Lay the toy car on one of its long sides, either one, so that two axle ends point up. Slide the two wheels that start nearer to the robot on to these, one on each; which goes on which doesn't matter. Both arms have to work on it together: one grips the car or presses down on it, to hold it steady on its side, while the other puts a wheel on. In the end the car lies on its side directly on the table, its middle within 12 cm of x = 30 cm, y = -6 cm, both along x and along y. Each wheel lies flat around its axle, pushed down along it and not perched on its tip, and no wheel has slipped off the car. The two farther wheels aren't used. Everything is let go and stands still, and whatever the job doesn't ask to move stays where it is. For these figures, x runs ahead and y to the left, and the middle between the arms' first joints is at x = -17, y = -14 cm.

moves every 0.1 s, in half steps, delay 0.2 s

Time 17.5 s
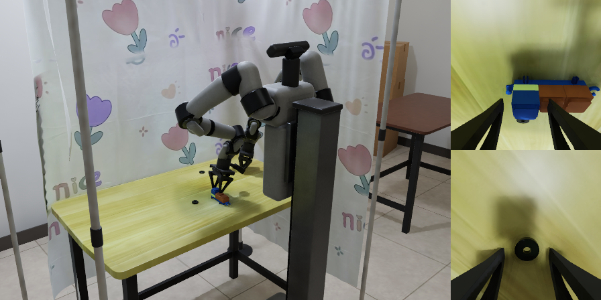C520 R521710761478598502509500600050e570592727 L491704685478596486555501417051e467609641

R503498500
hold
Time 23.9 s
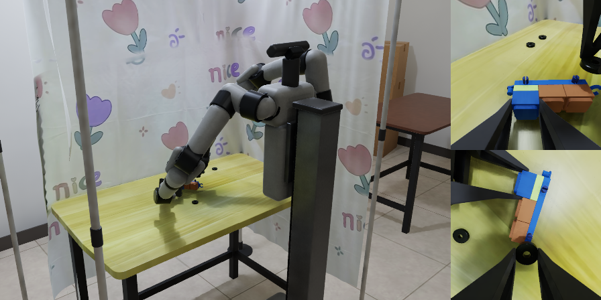C520 R471693702478598501508501600024e536585706 L451703702531525592594502467030e470634601

R498506499 L503506497
R498504499 L500504497
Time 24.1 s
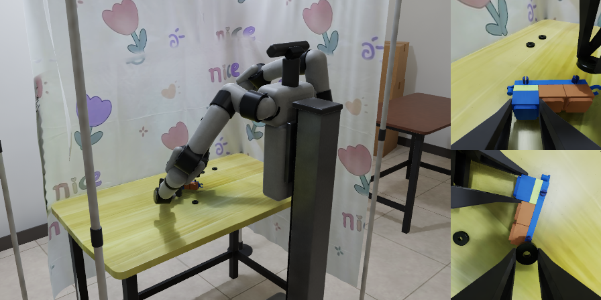C520 R470693702478597501508500600024e535586705 L451703702532525591594502467030e470635601

hold
L500504497
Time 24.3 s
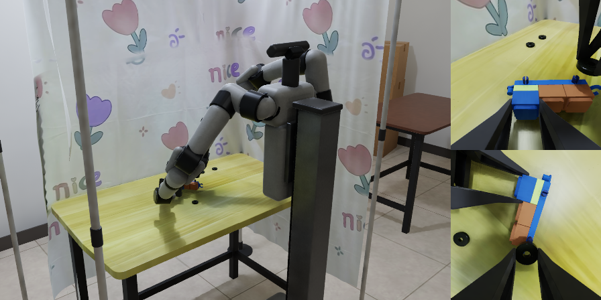C520 R470694701478597501509501600024e535586705 L451703702532525591594502467030e470635601

hold
hold
hold
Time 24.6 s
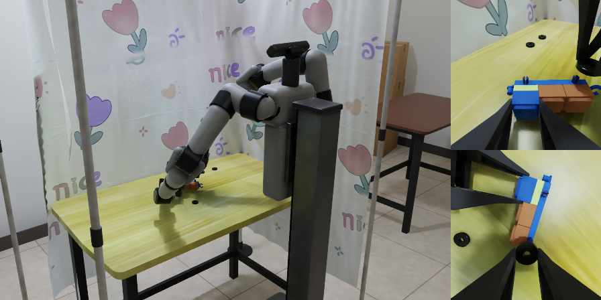C520 R469694701477597501509501600024e535586705 L451703702532525591594502467030e470635601

hold
R497504503
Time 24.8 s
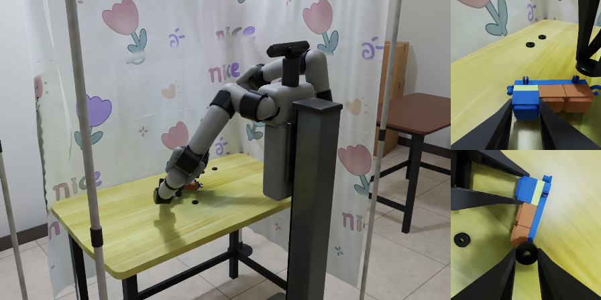C520 R469694701477597501509501600024e535586705 L451703702532525591594502467030e470635601

R496508505
R496510505
R497512503
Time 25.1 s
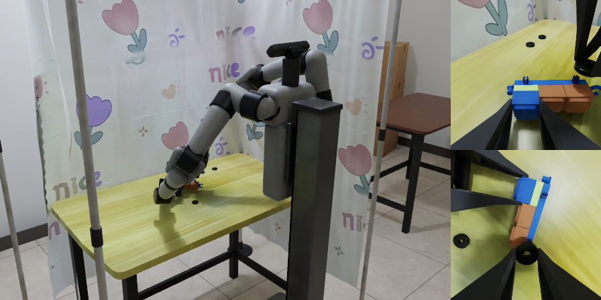C520 R469694702477597501509501600024e535587705 L451703702532525591594502467030e470635601

R497510503
R499506502
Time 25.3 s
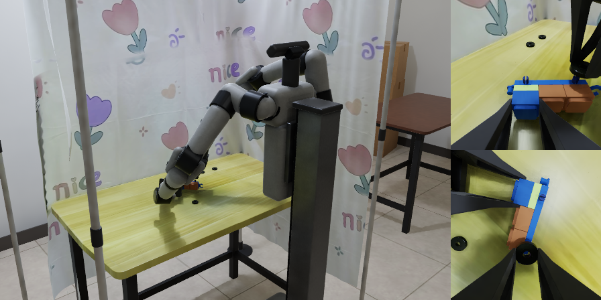C520 R468695702477597501509501600024e535588705 L451703702532525591594502467030e470635601

hold
hold
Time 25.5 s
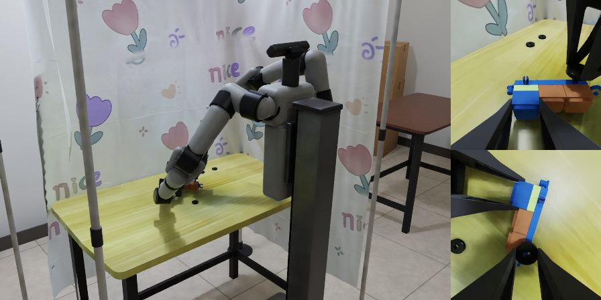C520 R468696703476597501509501600024e534588705 L451703702532525591594502467030e470635601

hold
hold
